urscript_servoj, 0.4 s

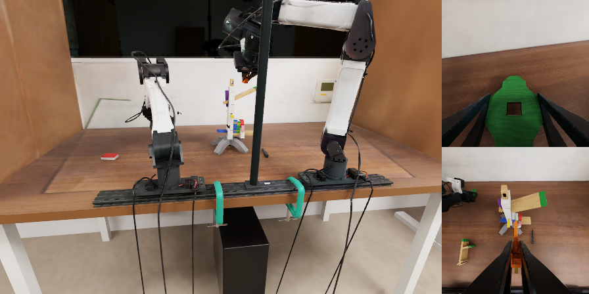R joints 62 86 94 -73 38 52, 247 -15 314, 70 1 -72, 1 -100 0, 13. L joints 12 135 84 15 22 13, 593 315 44, 82 -20 -54, -22 -98 3, 72. Camera -597 174 378, 93 -11 -36, -12 -99 0
servoj([1.0872, 1.5021, 1.6467, -1.2800, 0.6685, 0.9121]) # right
rq_move(221) # right
servoj([0.2058, 2.3521, 1.4600, 0.2701, 0.3805, 0.2292]) # left
rq_move(72) # left

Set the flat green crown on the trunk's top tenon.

rq_move(254) # right
servoj([0.2008, 2.0659, 1.4178, 0.0098, 0.5974, 0.4067]) # left
rq_move(99) # left
